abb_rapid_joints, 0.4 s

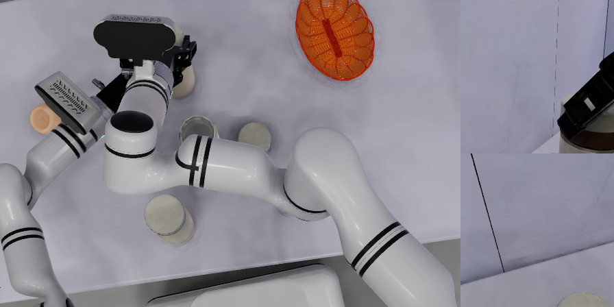R joints 100 121 -115 -42 -155 -87 264, 495 34 216, 62 -16 -77, -26 -97 0, 60. L joints -31 -122 62 45 90 63 -78, 493 37 167, 57 -80 -21, -81 -58 3, 61. Camera 150 3 1214, 15 -3 -99, -20 -98 0
T_ROB_R: MoveAbsJ [100.2,121.4,-115.2,-42.2,-155.1,-86.5,264.1], vmax, fine, tool0;
T_ROB_R: g_MoveTo 59.6;
T_ROB_L: MoveAbsJ [-31.2,-121.5,62.4,45.0,90.2,62.6,-78.0], vmax, fine, tool0;
T_ROB_L: g_MoveTo 61.0;

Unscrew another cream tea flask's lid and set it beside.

T_ROB_R: MoveAbsJ [85.9,113.1,-122.1,-65.7,-152.5,-84.5,255.5], vmax, fine, tool0;
T_ROB_R: g_MoveTo 52.9;
T_ROB_L: MoveAbsJ [-31.2,-121.5,62.3,45.1,90.2,62.7,-78.1], vmax, fine, tool0;
T_ROB_L: g_MoveTo 20.3;
